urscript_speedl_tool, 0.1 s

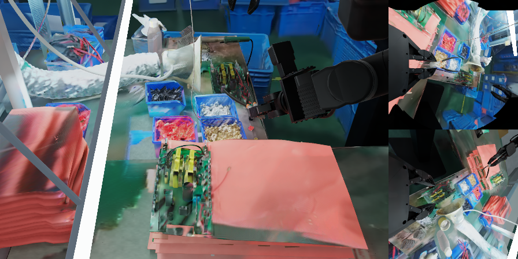R 155 555 1314, -28 82 -51, -88 0 48, 61. L 162 602 790, -28 69 67, 93 1 38, 22. Camera 800, 0 64 77, 100 0 0

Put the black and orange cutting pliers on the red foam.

speedl(in_tool([0.000, 0.000, 0.000, 0.00, 0.00, 0.00]), a=5) # right
rq_move(112) # right
speedl(in_tool([-0.100, -0.029, -0.096, 0.14, 0.02, -0.22]), a=5) # left
rq_move(255) # left
